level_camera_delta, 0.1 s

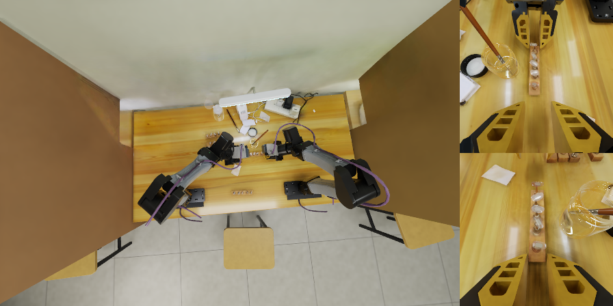R 190 879 122, -70 71 -6, -9 0 100, 20. L 56 838 106, 70 71 3, 8 -4 -100, 30. Camera 893, 0 99 14, 100 0 0

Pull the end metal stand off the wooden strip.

R500500500500500500488 L510496508504500497501
